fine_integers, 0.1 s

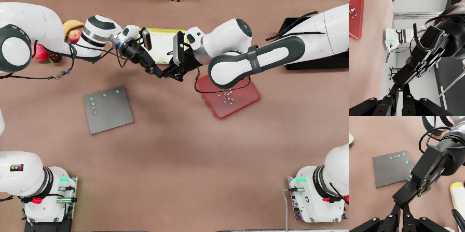R 399 61 205, -2 71 -71, 100 2 0, 8. L 399 84 204, -70 -72 0, 0 0 100, 11. Camera -93 15 1045, 35 1 -94, 0 -100 -1
39862,6104,20465,-17396,-17703,-7175,819,39929,8440,20356,14821,-6021,-6053,1140

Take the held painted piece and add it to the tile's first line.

39874,6099,20489,-17402,-17688,-7187,2056,39932,8914,20451,14840,-6023,-6043,0
